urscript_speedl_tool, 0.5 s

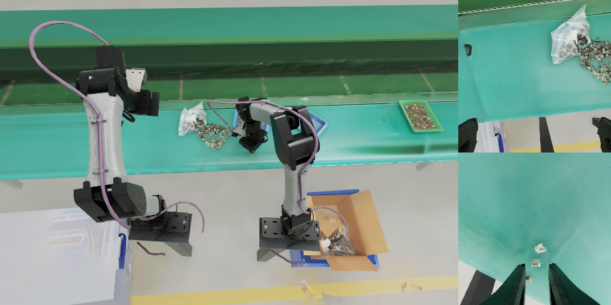R 115 870 497, 10 99 -8, 65 -1 76, 17. L -258 587 482, 1 88 48, 100 2 -5, 90. Camera 894, 2 87 48, 100 -2 0

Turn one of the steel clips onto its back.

speedl(in_tool([0.001, -0.001, 0.016, 0.03, -0.05, 0.01]), a=5) # right
rq_move(208) # right
speedl(in_tool([0.000, 0.000, 0.000, 0.00, 0.00, 0.00]), a=5) # left
rq_move(0) # left
